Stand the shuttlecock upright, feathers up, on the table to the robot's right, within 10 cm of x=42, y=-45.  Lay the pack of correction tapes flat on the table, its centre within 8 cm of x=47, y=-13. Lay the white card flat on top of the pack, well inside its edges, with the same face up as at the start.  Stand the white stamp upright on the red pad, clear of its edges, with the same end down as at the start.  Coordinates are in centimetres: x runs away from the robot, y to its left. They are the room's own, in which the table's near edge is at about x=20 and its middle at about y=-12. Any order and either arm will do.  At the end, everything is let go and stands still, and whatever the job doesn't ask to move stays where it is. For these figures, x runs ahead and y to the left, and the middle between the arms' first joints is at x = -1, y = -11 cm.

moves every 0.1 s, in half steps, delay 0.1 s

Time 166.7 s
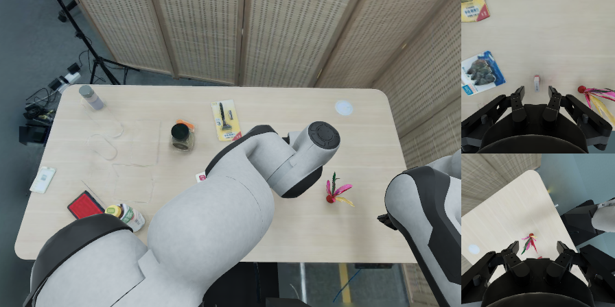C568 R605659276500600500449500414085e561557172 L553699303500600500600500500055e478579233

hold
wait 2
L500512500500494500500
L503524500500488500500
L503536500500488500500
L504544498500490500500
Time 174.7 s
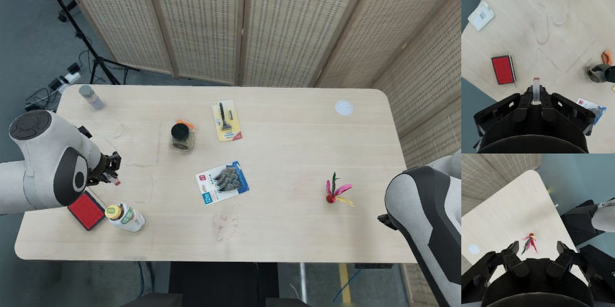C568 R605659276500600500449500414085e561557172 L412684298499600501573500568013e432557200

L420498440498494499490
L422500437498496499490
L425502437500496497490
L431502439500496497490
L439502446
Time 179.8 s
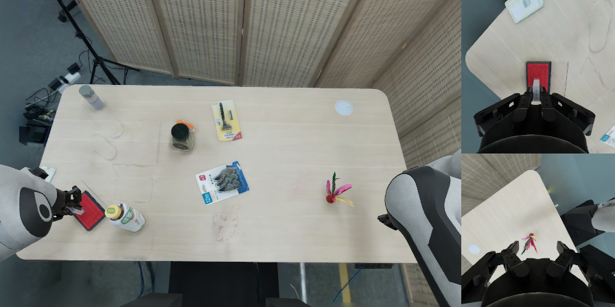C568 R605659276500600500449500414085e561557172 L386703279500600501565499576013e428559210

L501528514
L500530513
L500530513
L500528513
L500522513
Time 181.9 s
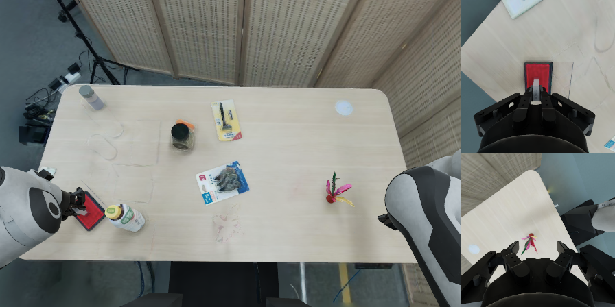C568 R605659276500600500449500414085e561557172 L386708280500600501565499576013e429560216

L499506510
L498504506
L496502502
hold
hold
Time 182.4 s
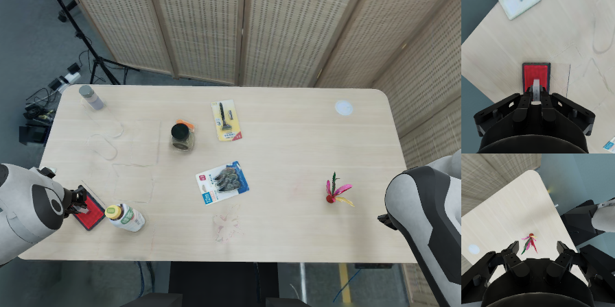C568 R605659276500600500449500414085e561557172 L386709281500600500565499576013e429561218

L497502497
L497502497
hold
hold
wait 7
L500500497500498500532
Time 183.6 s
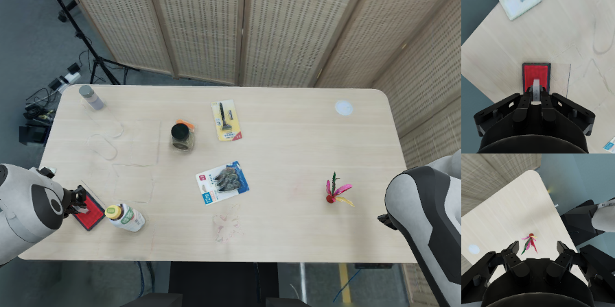C568 R605659276500600500449500414085e561557172 L386709281500600500565500576013e429561218

L500500497500498500532
L501500498500498500531
L501500498500500500528
L503496503500500500520
L505492504503500500511
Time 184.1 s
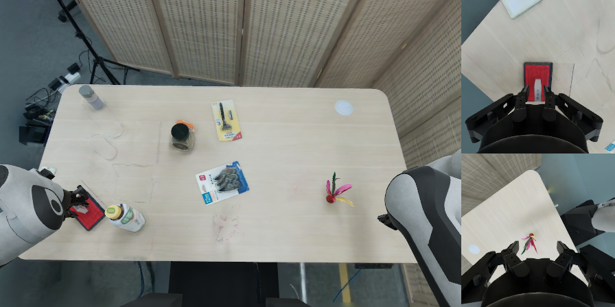C568 R605659276500600500449500414085e561557172 L385710280500600499565501576042e429561218

L505472507
L505452507
L505424507
L509400505
L502392507501502496500
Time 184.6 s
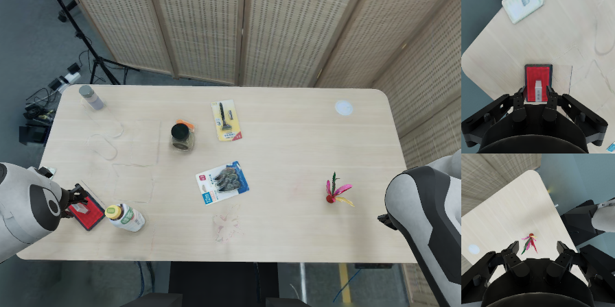C568 R605659276500600500449500414085e561557172 L384705281498600499566502575045e429560215

L491392508501508496500
L466420516501522496510
L446448520500534497510
L430474524498542499515
L425492531497544497507
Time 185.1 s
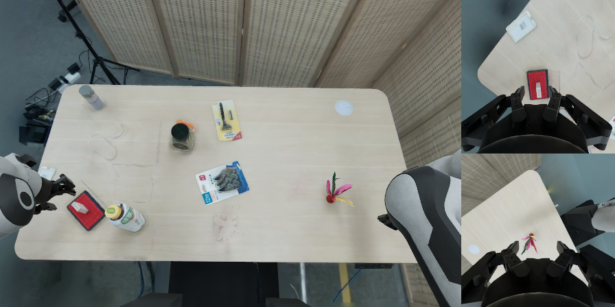C568 R605659276500600500449500414085e561557172 L376693286499600502578499563059e428559210

L419502537496546499513
L415508538494548498507
L414514540493548499512
L416516541494550498507
L420522542494550498511
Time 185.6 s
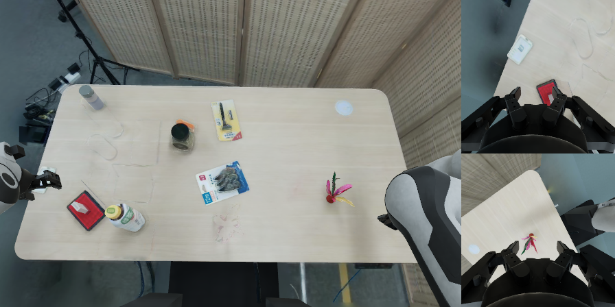C568 R605659276500600500449500414085e561557172 L360696293498600502593501536077e426564223

L423526542495550496507
L424532543497550495505
L427534543497548495500
L449524533497534495500
L456522531498530493500
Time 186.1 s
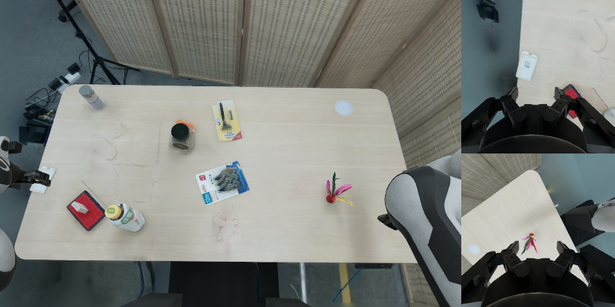C568 R605659276500600500449500414085e561557172 L347703299497600500600503507083e421571235

L464520530498528493500
L464518530499528492500
L473508522501520493500
L478506520501516493500
L483504517501514493500
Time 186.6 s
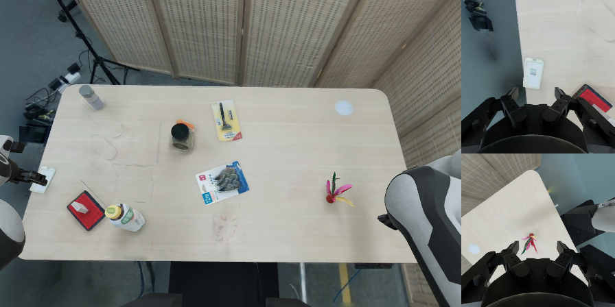C568 R605659276500600500449500414085e561557172 L341708302497600499600503491083e416577241

L486500517501514493500
L487500515501512493500
L487498515502510491500
L488496514502508491500
L488496514502508491500
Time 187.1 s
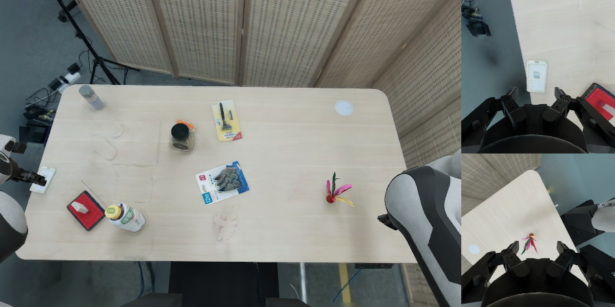C568 R605659276500600500449500414085e561557172 L338712304497600499599503483083e414580244

L490494512501508493500
L494490510501506493500
L498486509502502494500
L501482508504500493500
L502480507504498493500
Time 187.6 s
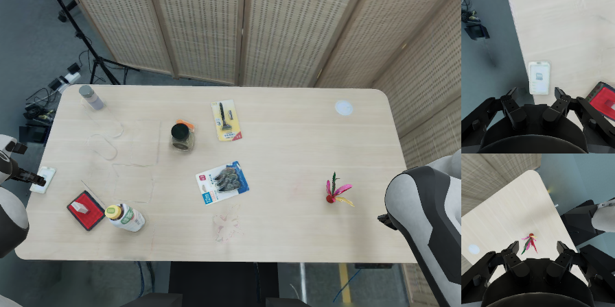C568 R605659276500600500449500414085e561557172 L337713305497600499598502480083e412582245

L502478507504498493500
L502480507504498493500
L503480505504498493500
L503480505502498494500
L503480505502498494500
L503480505502498494500
L503480505502498494500
L503480505502498494500
L503480505502498494500
L503480503501498493500
L503482500
L504484498
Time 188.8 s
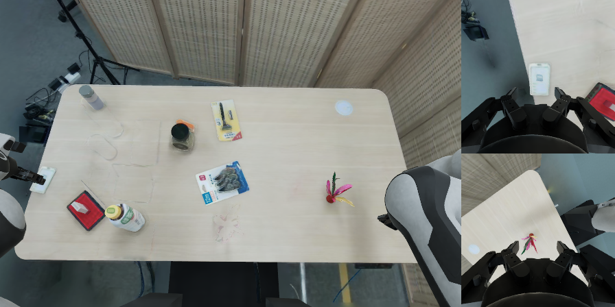C568 R605659276500600500449500414085e561557172 L336712306500600499598500480083e412582245

L505488497
L507488498
L505490497
L505490497
L504492495
